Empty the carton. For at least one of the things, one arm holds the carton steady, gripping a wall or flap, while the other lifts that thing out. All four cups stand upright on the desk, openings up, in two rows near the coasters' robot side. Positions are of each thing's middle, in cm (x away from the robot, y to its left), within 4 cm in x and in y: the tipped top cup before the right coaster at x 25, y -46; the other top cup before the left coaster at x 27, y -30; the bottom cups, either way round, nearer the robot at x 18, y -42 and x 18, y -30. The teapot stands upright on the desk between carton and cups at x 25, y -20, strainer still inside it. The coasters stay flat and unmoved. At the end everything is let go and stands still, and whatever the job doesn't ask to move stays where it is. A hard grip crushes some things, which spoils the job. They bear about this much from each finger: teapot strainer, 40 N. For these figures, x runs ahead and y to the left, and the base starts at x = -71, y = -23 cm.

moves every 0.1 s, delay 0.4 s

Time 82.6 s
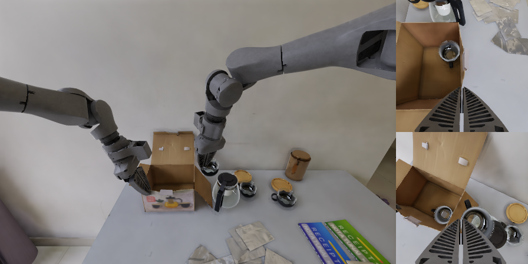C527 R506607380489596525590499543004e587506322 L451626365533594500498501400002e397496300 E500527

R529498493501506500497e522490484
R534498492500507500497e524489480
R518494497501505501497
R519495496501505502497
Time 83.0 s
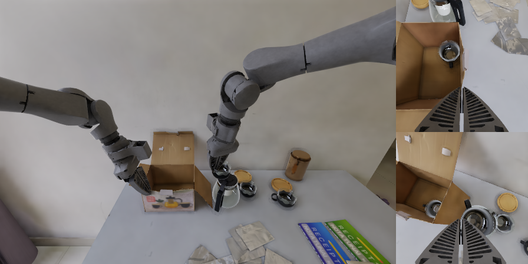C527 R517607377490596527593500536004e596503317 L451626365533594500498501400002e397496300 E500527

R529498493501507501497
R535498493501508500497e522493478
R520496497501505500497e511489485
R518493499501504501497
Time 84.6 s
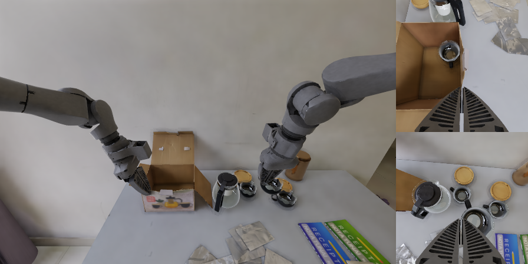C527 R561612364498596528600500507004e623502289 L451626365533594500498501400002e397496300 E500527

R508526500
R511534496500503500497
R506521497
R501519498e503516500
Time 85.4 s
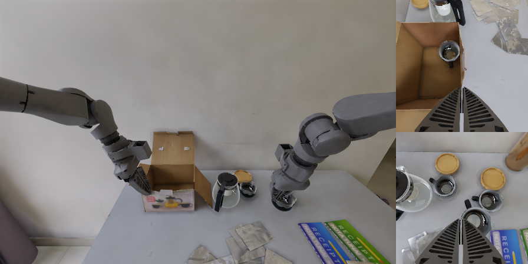C527 R572630362501596529600499500004e627510286 L451626365533594500498501400002e397496300 E500527

R499508503
R499506503
R498505504e501508500
R498504503e501509500
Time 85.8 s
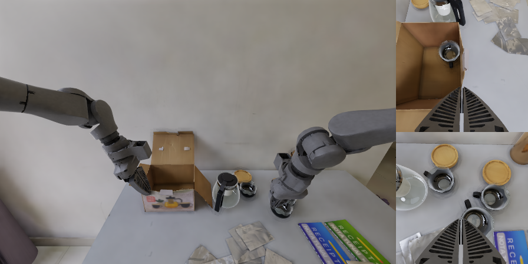C527 R572638360501596528600499499004e627515287 L451626365533594500498501400002e397496300 E500527

R500506501
R500505502
R500503503
R499503504
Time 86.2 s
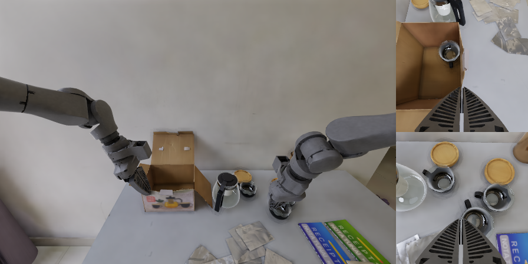C527 R572641361500596529600500500004e627517287 L451626365533594500498501400002e397496300 E500527

R498502504
R499500503
hold
R499499502
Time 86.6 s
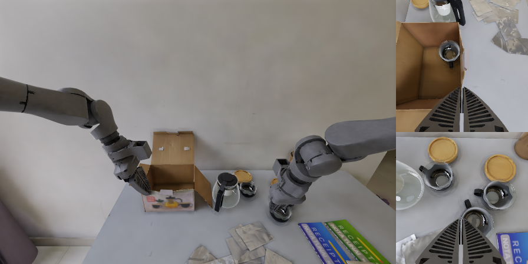C527 R572643361501596529600499499004e627518288 L451626365533594500498501400002e397496300 E500527

R499499502
R499499502
hold
R499500501500500501521
R499500501500500501521
R500500500500500500515
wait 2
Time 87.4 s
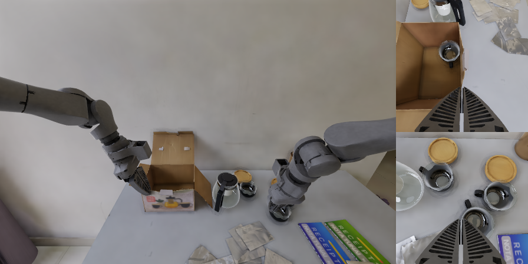C527 R572643361500596529600500499009e627518288 L451626365533594500498501400002e397496300 E500527

hold
hold
R500497500
R499495500
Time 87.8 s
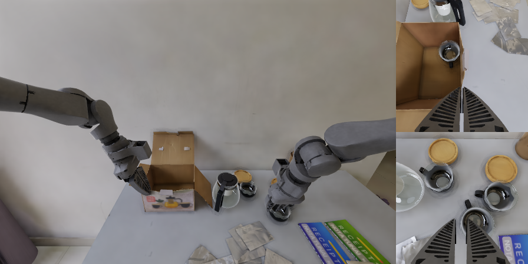C527 R572643361500596529600500499023e627518287 L451626365533594500498501400002e397496300 E500527

R499483496
R499472491
R499458488
R499447487
R490442491501495500500
R481442495501490500500
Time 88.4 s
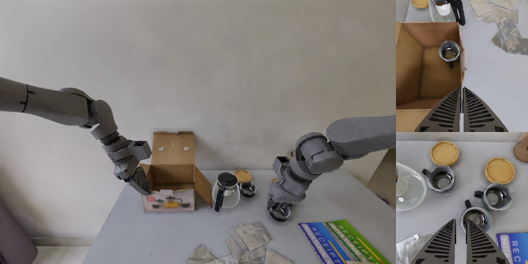C527 R572638360500596529600500500023e628517285 L451626365533594500498501400002e397496300 E500527

R474456502501485500500
R470469508500482499500e485462520
R469484509499481499500e480465528
R470491512499481498500
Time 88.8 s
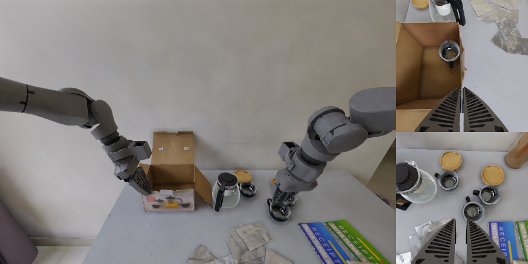C527 R568617354498596528600500506023e629511280 L451626365533594500498501400002e397496300 E500527

R470499511499481498500
R470503511498481498500
R469505510498481498500
R470505511498481498500
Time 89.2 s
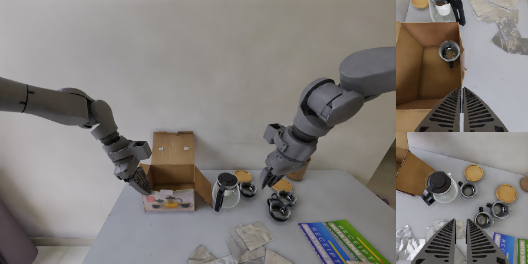C527 R554607359491596527595499533023e622500288 L451626365533594500498501400002e397496300 E500527

R469505510498481498500
R469505511498481498500e476509529
R469505510498481499500e475512528
R470508509497482499500
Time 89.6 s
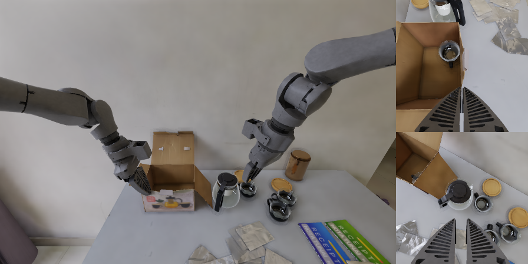C527 R543607364486596524584498555023e614497299 L451626365533594500498501400002e397496300 E500527

R468506510498481499500
R467504511498481499500
R468504510498481498500
R467504511498481498500
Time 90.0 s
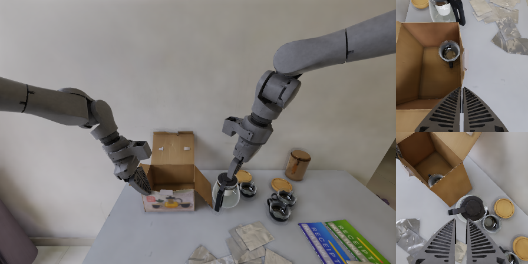C527 R529607370482597519565497576023e604499310 L451626365533594500498501400002e397496300 E500527

R465503511498481499500
R463502512499481500500
R463504512499481500500
R467506512499482499500e467516512
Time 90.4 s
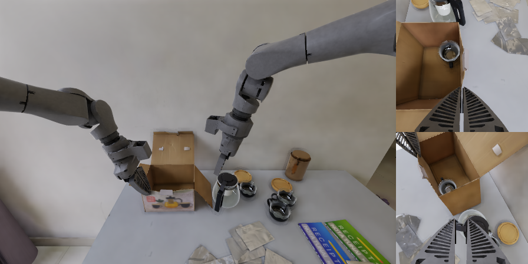C527 R515608376480597510538498593023e589501319 L451626365533594500498501400002e397496300 E500527

R479505507500489499500e479513508
R480508503499492500500
R481510504499491500500
R482511504499491500500
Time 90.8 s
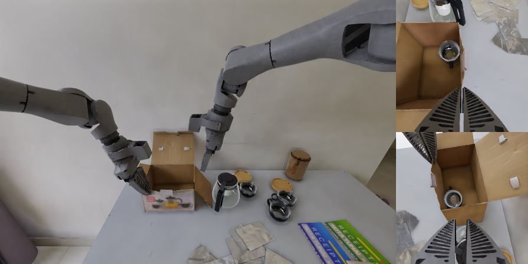C527 R503608382479598505514499599023e578504324 L451626365533594500498501400002e397496300 E500527

R487509503499493500500
R491506502500495500500
R495508501
R497509500499498500500
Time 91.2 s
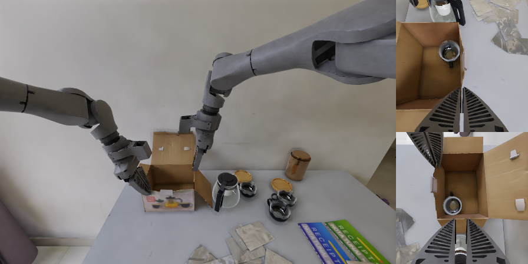C527 R495611384479598501501499600023e569509327 L451626365533594500498501400002e397496300 E500527

R497508500
R497506500
R498506500500499499500
R499506500
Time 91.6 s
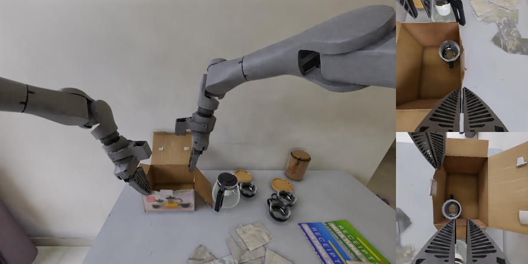C527 R492614386479598499494499600023e565512328 L451626365533594500498501400002e397496300 E500527

R498506500
R499505500500499500500
R500504499
R501502500
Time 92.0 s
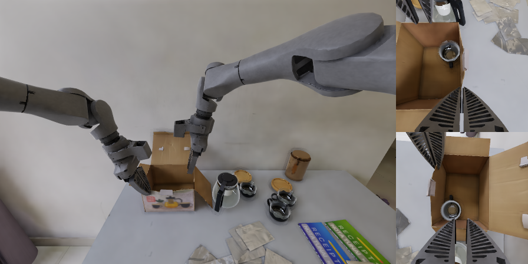C527 R490616386479598499494500600023e563514328 L451626365533594500498501400002e397496300 E500527

R501501500
hold
R502501500
hold
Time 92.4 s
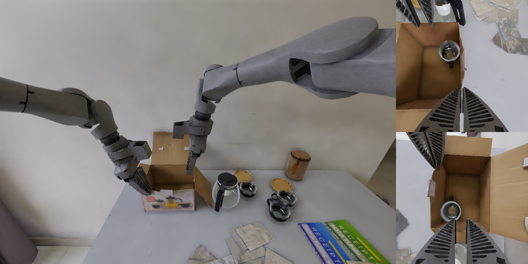C527 R490617386479598499493500600023e563515328 L451626365533594500498501400002e397496300 E500527

hold
hold
hold
R497510499
R495520498
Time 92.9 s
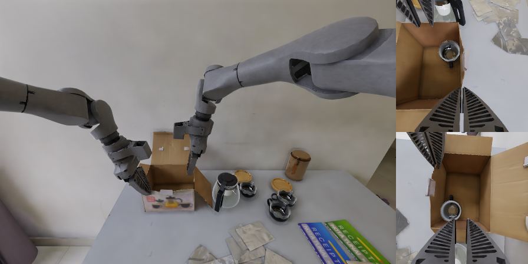C527 R490617386479598499493500600023e562516328 L451626365533594500498501400002e397496300 E500527

R493530497
R492534497
R493529497
R495525498
R495522500
R496519499
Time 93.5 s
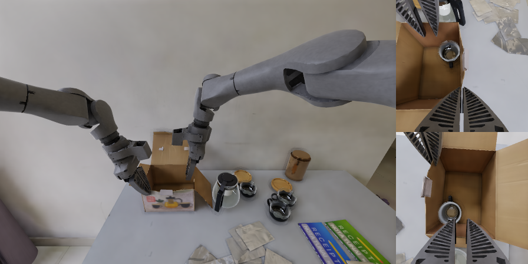C527 R488627385479598499493499600023e561520329 L451626365533594500498501400002e397496300 E500527

R496516499
R497513500
R498507500
R499506500
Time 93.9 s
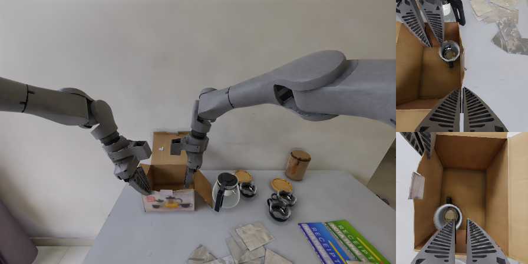C527 R486636385479598499493500600023e558527329 L451626365533594500498501400002e397496300 E500527

R499506501e499510500
R499507500
R498507498
R499505499
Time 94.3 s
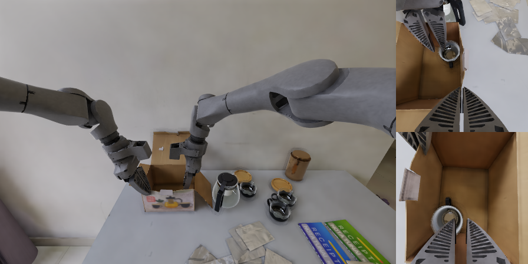C527 R485639384479598499493500600023e557530329 L451626365533594500498501400002e397496300 E500527

R498504500
R497504500
R498502500
hold
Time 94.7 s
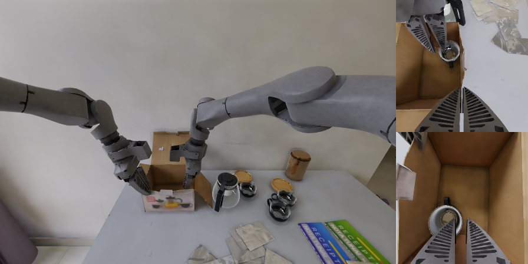C527 R485642385479598499492500600023e557532329 L451626365533594500498501400002e397496300 E500527

hold
hold
hold
R499500500500500500477
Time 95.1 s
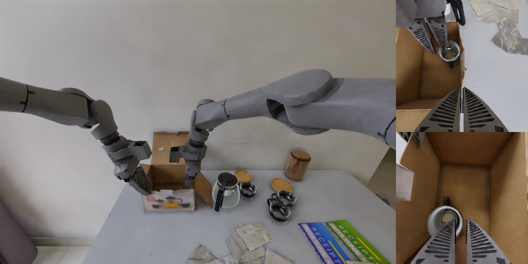C527 R485643385479598499493500600023e556533329 L451626365533594500498501400002e397496300 E500527

R499500500500500500477
hold
hold
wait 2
R497488501
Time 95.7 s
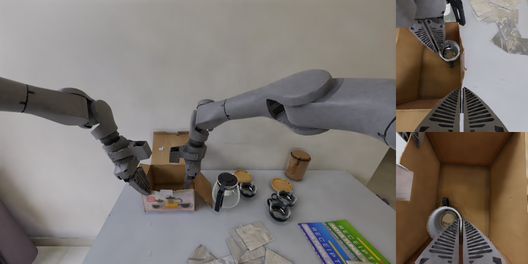C527 R485643385479598499493500600004e556532329 L451626365533594500498501400002e397496300 E500527

R494475503
R495457504
R497446504
R498439503
R500438504
R517446500500504500497e520469498
R533456496500508500497e537470497
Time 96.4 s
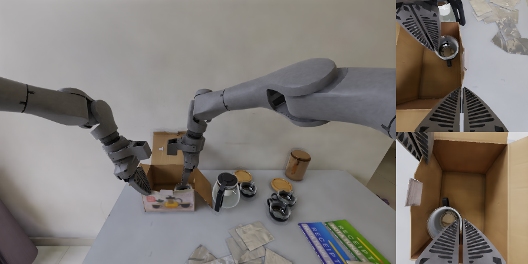C527 R483629385480598499492500600004e556526329 L451626365533594500498501400002e397496300 E500527

R543477496500509500497
R540491496501508500497
R538498494500508500497
R526498495500505500497
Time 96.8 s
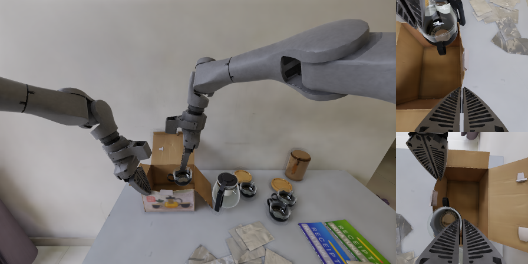C527 R488608384480598499497500600004e562514328 L451626365533594500498501400002e397496300 E500527

R527499496500505500497
R533500493500507500497
R540501493499508500497
R528500495499506500497e525504493
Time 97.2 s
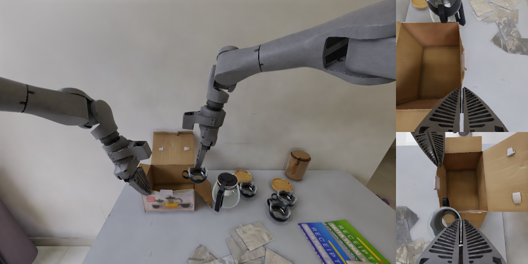C527 R502606383479598502506499600004e576509326 L451626365533594500498501400002e397496300 E500527

R528500495500506500497e524505492
R533502493500507500497
R538502492499508500497
R528501494499505500497
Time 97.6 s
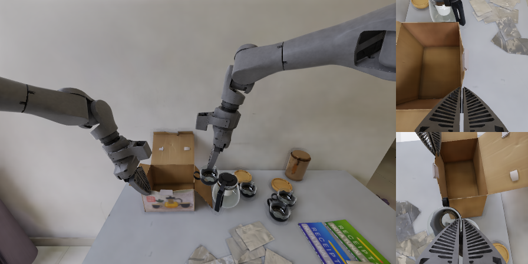C527 R514606380480598503514500599004e587508322 L451626365533594500498501400002e397496300 E500527

R528501494500505500497
R533501493500507500497
R538501492499508500497
R527500494500506500497
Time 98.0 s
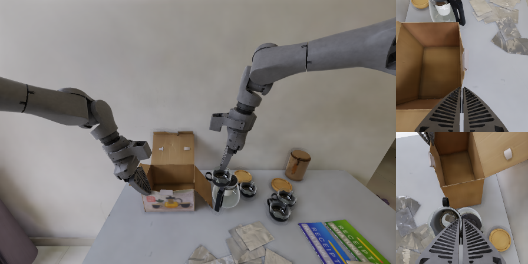C527 R526606378480598505522500597004e597509318 L451626365533594500498501400002e397496300 E500527

R527501495500506500497
R533502492499507500497
R538502492500507500497
R527501495500505500497
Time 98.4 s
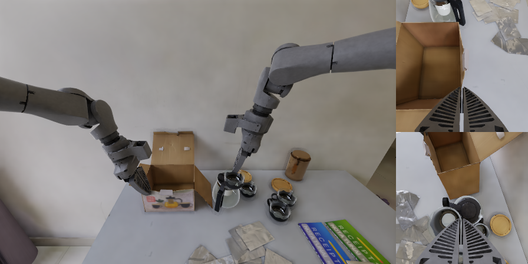C527 R538607376480598507530499595004e606510312 L451626365533594500498501400002e397496300 E500527

R523509496500505500497
R526519495500505500497
R530524493500506500497
R519516494500504500497
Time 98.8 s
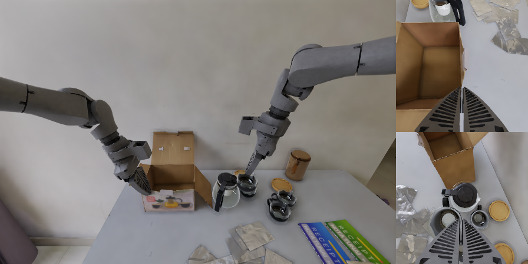C527 R549608373480598508538500592004e614511306 L451626365533594500498501400002e397496300 E500527

R508521496
R504532498
R505540496499501500497
R504528496
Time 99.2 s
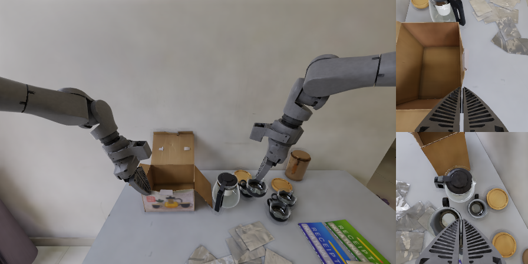C527 R559614371481598510544499590004e618516301 L451626365533594500498501400002e397496300 E500527

R502526496
R501527499
R501527497
R501523497
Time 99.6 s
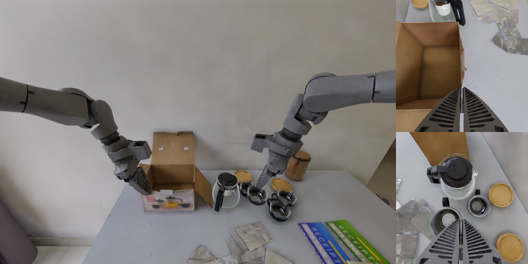C527 R560626371481598510545499589004e619521301 L451626365533594500498501400002e397496300 E500527

R501519497
R501512498
R501510498
R502510499
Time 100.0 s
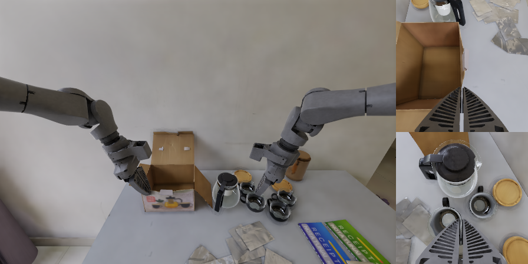C527 R560635371481598510545499589004e619524301 L451626365533594500498501400002e397496300 E500527

R502509498
R501508499
R501508499
R501508498
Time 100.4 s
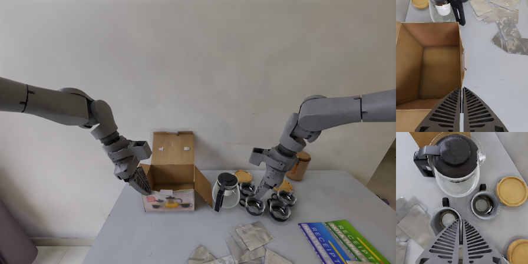C527 R560639371481598510545500589004e619526302 L451626365533594500498501400002e397496300 E500527

R502507498
R502506499
R501504499e500506500
R501503499e500506500
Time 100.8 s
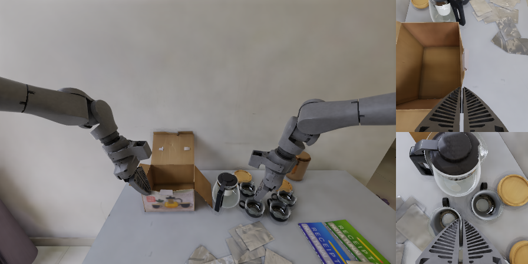C527 R560642371481598510545499589004e619528302 L451626365533594500498501400002e397496300 E500527

R502503497
R501502496
R500500498
hold
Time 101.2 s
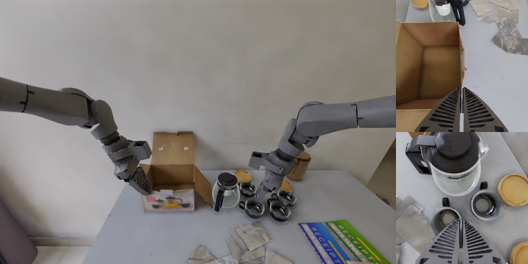C527 R560643372481598511545499589004e619529302 L451626365533594500498501400002e397496300 E500527

hold
hold
R500500499499500500519 L500500500500500500524
R500500499499500500519 L500500500500500500524
R500500501500500500514 L500500500500500500516
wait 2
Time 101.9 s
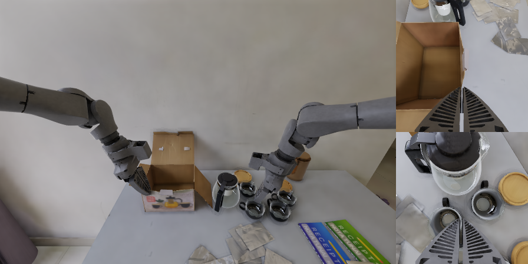C527 R560643371481598510545500589006e619529302 L451626365533594500498501400006e397496300 E500527

hold
hold
R502494499 L497493500
R503488498 L494485500
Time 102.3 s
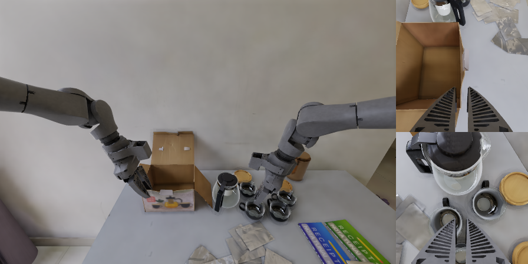C527 R560643371481598509545500589021e619529302 L451626365533594500498501400024e397495299 E500527

R506475498 L489472500
R508465497 L485463500
R508461499 L487469502
R507462500 L491479502
R506466500 L492486501
R505471501 L494493501
